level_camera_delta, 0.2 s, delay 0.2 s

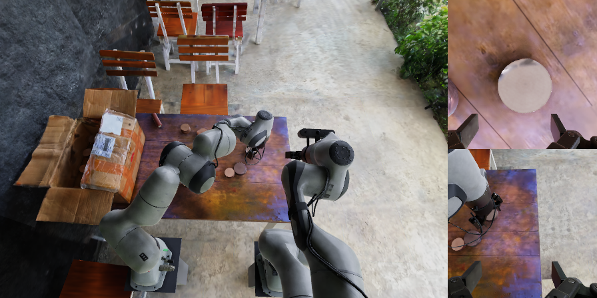R 329 892 487, 2 89 46, 100 -1 -4, 88. L 201 1234 690, 2 100 1, 63 -1 78, 88. Camera 1277, 1 86 50, 100 -1 0

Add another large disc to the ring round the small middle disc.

R500500500500500500501 L506504508499503502500
